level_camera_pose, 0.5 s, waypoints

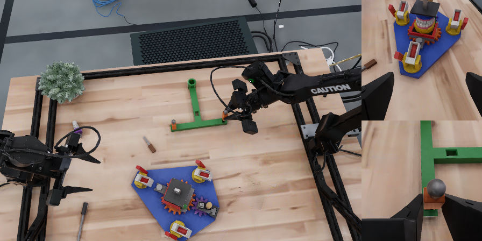R 140 827 393, -69 72 -8, -12 -1 99, 18. L -248 719 167, 80 60 -11, -13 -1 -99, 69. Camera 884, -1 91 41, 100 2 0
R535707348431572492488499599018 L438680292580560489487499401069

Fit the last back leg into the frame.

R535708348431572492488499599003 L438680292579560489487499401068
